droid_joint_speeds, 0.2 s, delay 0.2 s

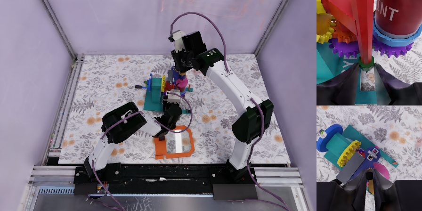R joints 29 104 109 -47 -1 -3, 421 -57 277, 64 40 -66, 55 -83 3, 12. L joints -63 125 58 48 -52 -12, 376 -38 70, 98 -9 -16, -9 -100 -2, 22. Camera -194 15 965, 51 2 -86, 1 -100 -1

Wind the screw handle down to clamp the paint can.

[-0.01, 0.00, 0.00, 0.00, -0.01, 0.00, 1.00, 0.00, 0.00, 0.01, -0.01, -0.01, 0.00, 1.00]
